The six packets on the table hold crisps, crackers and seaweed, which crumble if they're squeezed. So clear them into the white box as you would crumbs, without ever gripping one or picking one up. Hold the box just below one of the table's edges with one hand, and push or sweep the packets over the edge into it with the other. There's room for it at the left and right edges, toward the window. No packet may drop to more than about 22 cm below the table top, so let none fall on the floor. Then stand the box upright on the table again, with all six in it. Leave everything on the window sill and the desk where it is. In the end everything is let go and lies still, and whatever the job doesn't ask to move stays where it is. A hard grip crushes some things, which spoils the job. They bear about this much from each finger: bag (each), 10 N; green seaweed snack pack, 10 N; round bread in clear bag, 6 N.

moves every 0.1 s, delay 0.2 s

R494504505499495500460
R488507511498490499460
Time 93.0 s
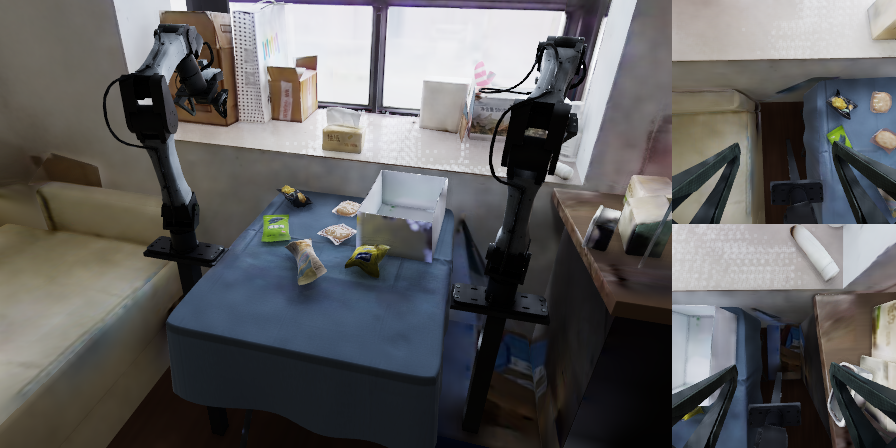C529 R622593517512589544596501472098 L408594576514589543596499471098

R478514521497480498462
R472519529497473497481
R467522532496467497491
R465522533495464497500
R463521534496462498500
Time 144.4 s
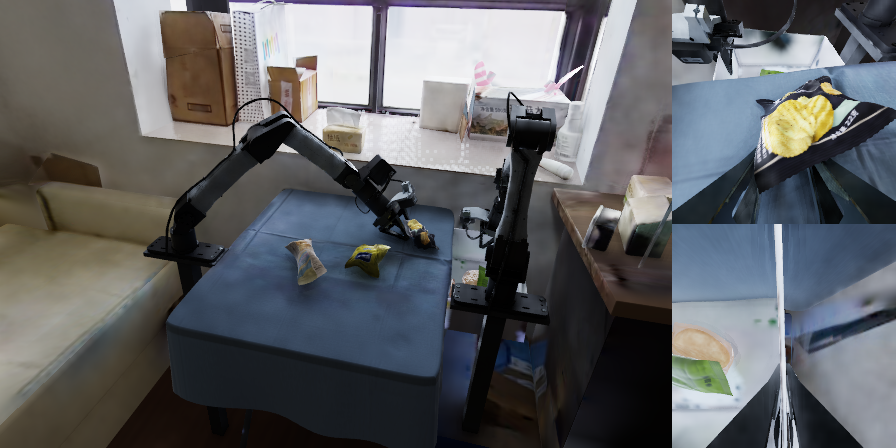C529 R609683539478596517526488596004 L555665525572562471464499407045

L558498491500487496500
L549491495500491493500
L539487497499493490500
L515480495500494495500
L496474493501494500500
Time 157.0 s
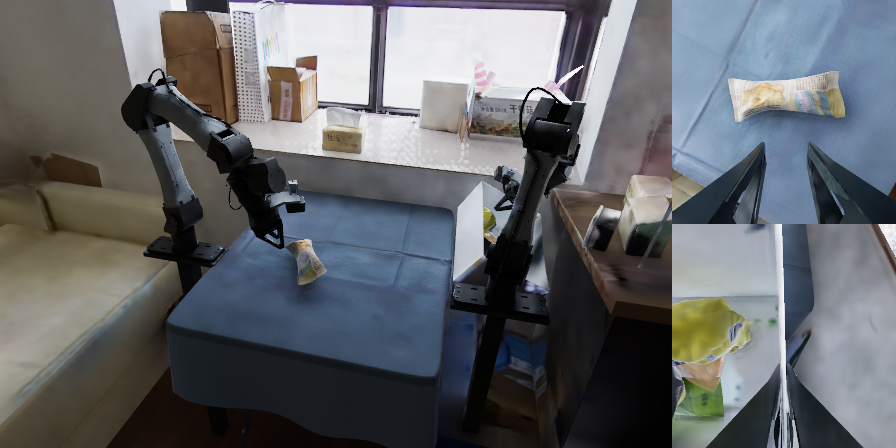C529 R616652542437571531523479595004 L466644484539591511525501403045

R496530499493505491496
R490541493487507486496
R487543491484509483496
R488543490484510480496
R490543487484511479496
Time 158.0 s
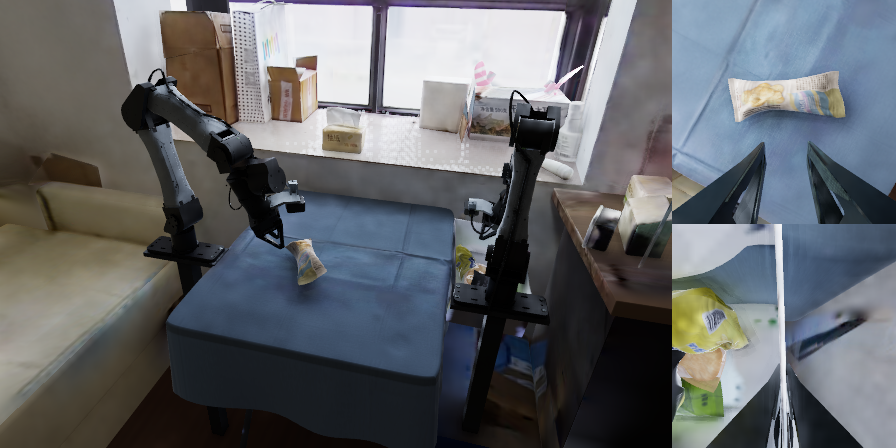C529 R609678542470593523522483596004 L466644484539591511525501403045

R503514489494504496496
R501512489494503498496
R500511490495502499496
R499511491495501499496
R499511491496501499496
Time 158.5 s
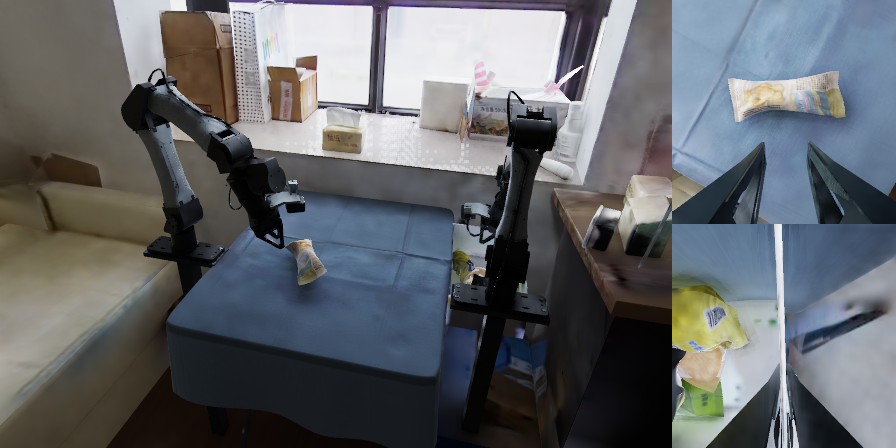C529 R610680541477595521525485596004 L466644484539591511525501403045

R499509492496500499496
R500506494
R501503499
R500501500
hold
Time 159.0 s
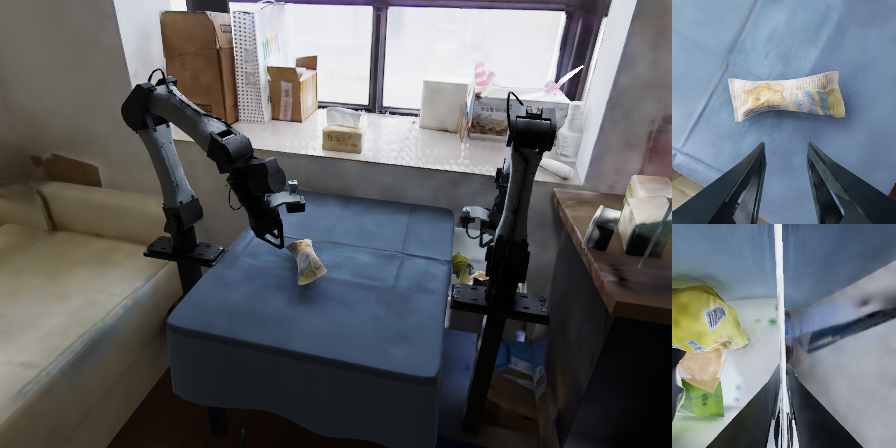C529 R610683539478596518526488596004 L466644484539591511525501403045

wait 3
L501511499
L501521499
L499535499
L497546500502500503500
L496545501502500504500
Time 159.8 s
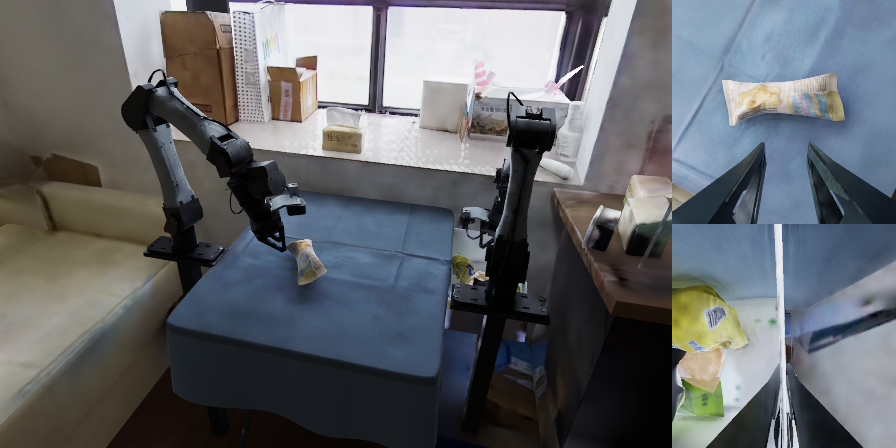C529 R610683539479596517525488596004 L468647483542590509525499403045

L494537502503500504500
L507521504502500502500
L520512507503500500500
L536507511503500498500
L549502514503500496500
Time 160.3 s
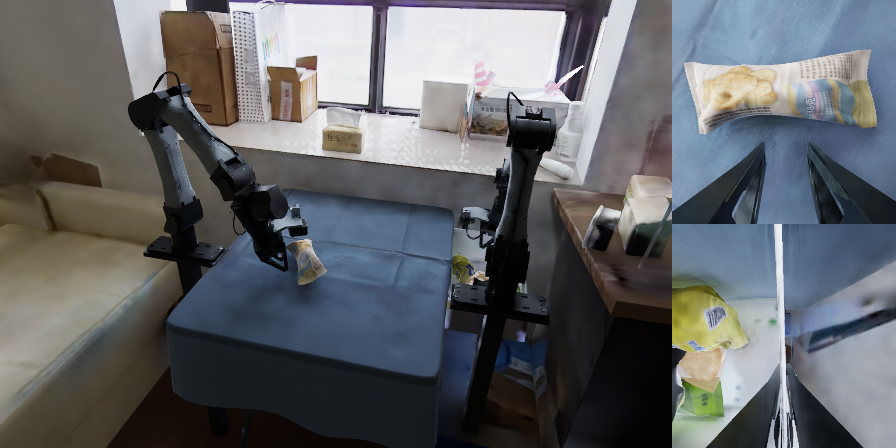C529 R610683539479596517525488596004 L469660483542590510525499403045

L557498514503501494500
L558498513504502495500
L557500514504502495500
L558501514504502495500
L557502515504503495500
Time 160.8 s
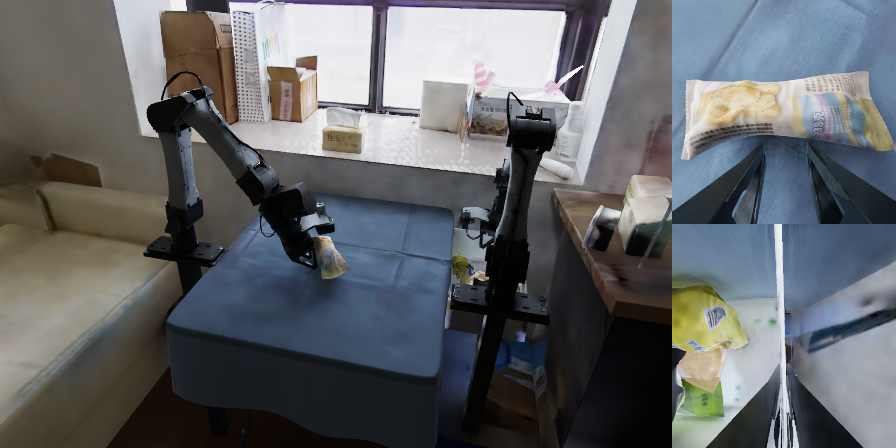C529 R609683539479596517525488596004 L488662489548587513528499404045

L558502516504503495500
L557503516503504495500
L558503515503505495500
L558504514503506495500
L558505513502506495500
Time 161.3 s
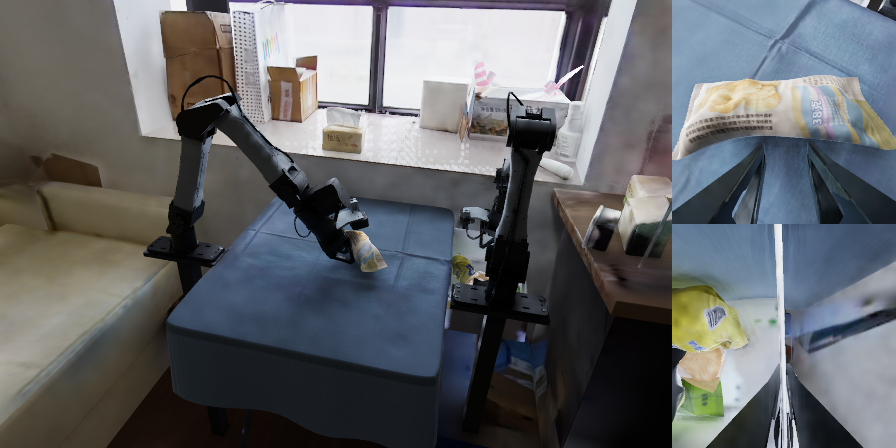C529 R609683539479596517525488596004 L511662495556581517528500404045

L557506513502506495500
L557507513502507495500
L558507512502508495500
L558507512502508495500
L558507511501508495500
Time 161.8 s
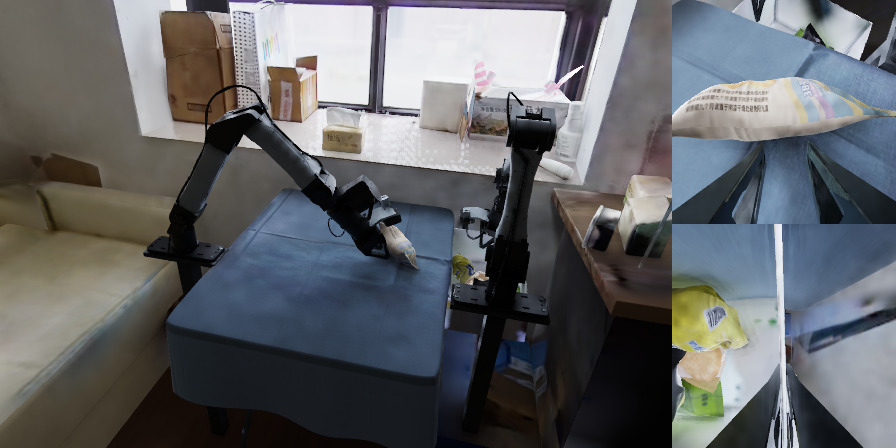C529 R609683539479596517525488596004 L534662501564575517525500403045

L558507511501508495500
L558508510501508495500
L557509509501508496500
L556509508501507496500
L555507508501505495500
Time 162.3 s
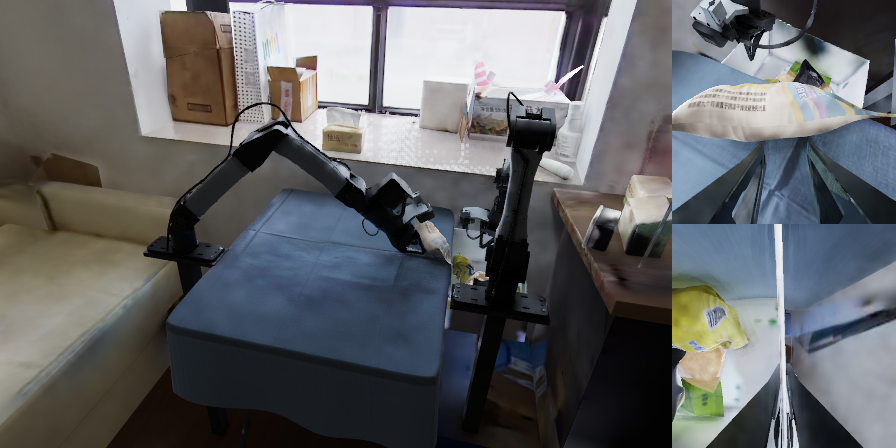C529 R609683539479596517525488596004 L558662506572567515519500402045

L546502507501504494500
L537499506501503493500
L515494503501503497500
L497491501
L479479499499503504500
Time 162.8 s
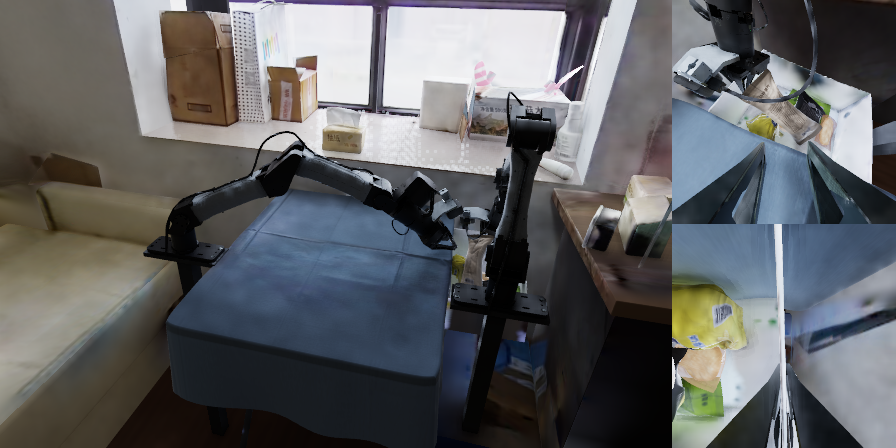C529 R609683539479596517525488596004 L578659508579560514517500401045

L468458497499502504500
L467431495498502500500
L469418493498502497500
L474433492498502498500
L478456493
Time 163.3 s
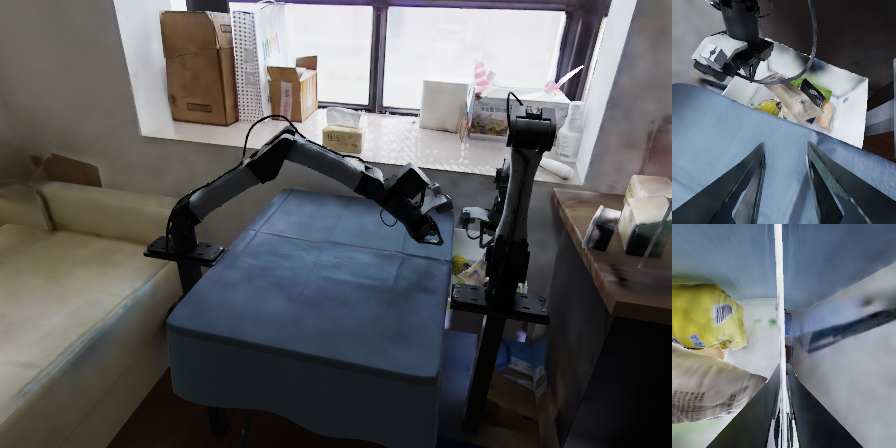C529 R609683539479596517525488596004 L567653509574566514516502401045

L487482495
L492497494498502502500
L496499494498502502500
L498496494
L499495494
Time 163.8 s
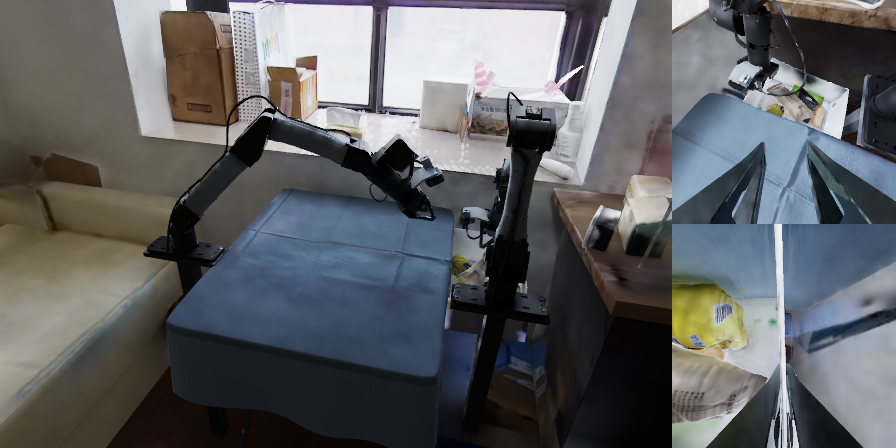C529 R609683539479596517525488596004 L561639509574566514517502401045

L501493494
L501493494
L501493495
L501492497
L502491498
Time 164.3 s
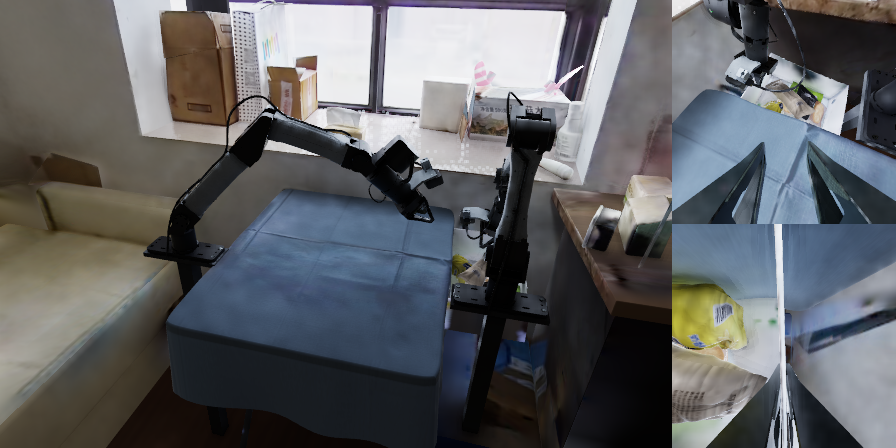C529 R609683539479596517525488596004 L560640508573567512516501401045

L502492500
L502492500
L501494500
L501496501
L500498500
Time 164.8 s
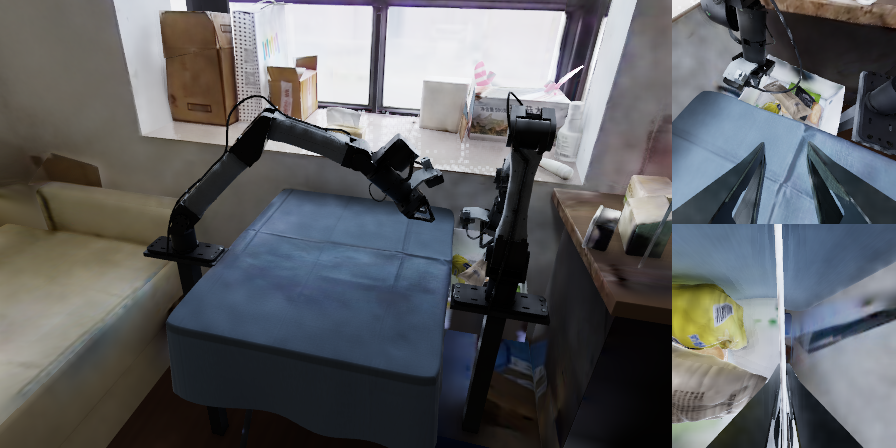C529 R609683539479596517525488596004 L560638507573567511515500401045

hold
hold
hold
hold
hold
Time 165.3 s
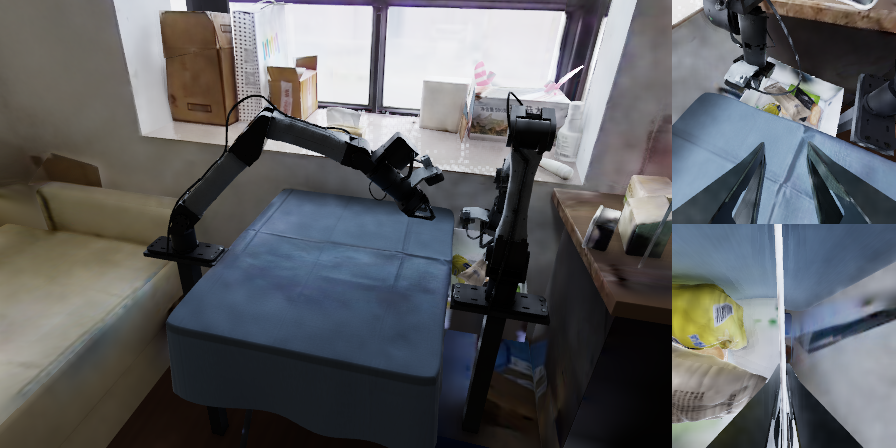C529 R609683539479596517525488596004 L560637507574566511515500401045

L487499505500499502500
L475498510500499504500
R505490503 L450495520499498508500
R511480506502500500496 L433494527498497511500
R514462509 L421495535498497513500
R516445511504500499496 L419495540497496513500
R516429517503500499496 L417499538497497515500
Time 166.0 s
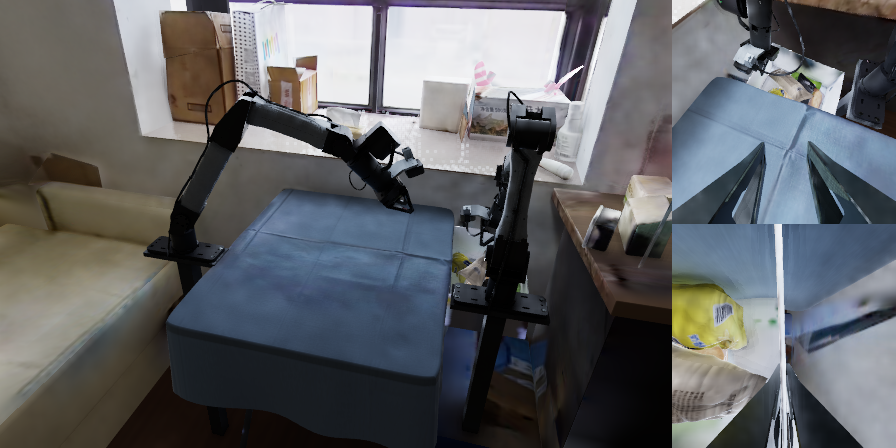C529 R610681539478596515525491596004 L543632510569572511516500401045

R515422524503499499496 L417502535497498515500
R513423529501499499496 L417503533497499515500
R512426529498499500496 L417503533497499515500
R504443527497499500496 L420502531497500515500
R496464524496500501496 L423502530497500514500
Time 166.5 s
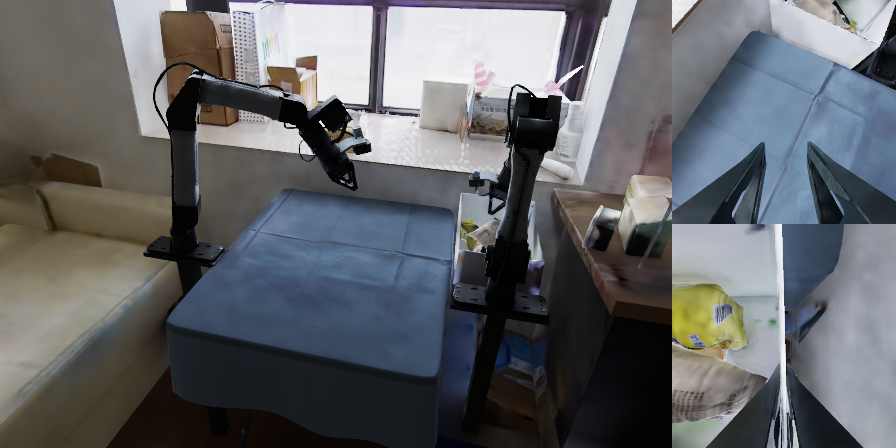C529 R614653546476596510526497597004 L508625526554583512523499403045

R472487518496500501496 L440505523498501512500
R452498516497500500496 L455508517498502510500
R435503516 L475513508498504508500
R429504518498503500496 L487517503497503507500
R429505516497505500496 L494517500497503506500
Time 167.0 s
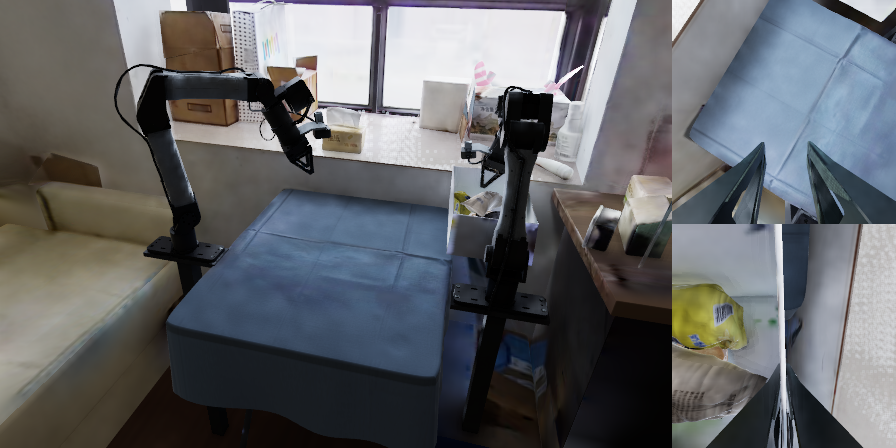C529 R604640555475596507523499597004 L481619537544589513527501404045

R431506516497506500496 L494517500497502506500
R431505517498506499496 L494517501497501506500
R431505517499506499496 L495517502497501506500
R435506515499506499496 L496515501498500505500
R439507513500506499496 L499512501498500504500
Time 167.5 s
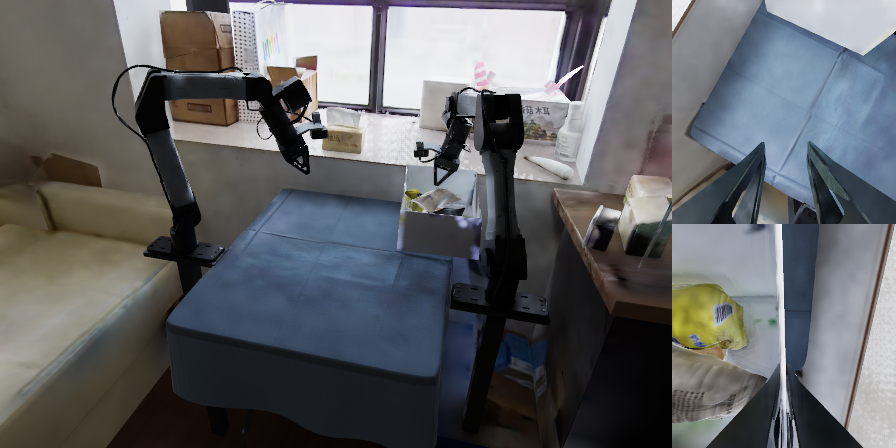C529 R572642562474597504520501598004 L479620537543590511525500403045

R459512509500506499496 L500509500499500503500
R477517506500506500496 L500505501
R491518503500505500496 L500502500
R501521501499504500496
R504519495496502499496
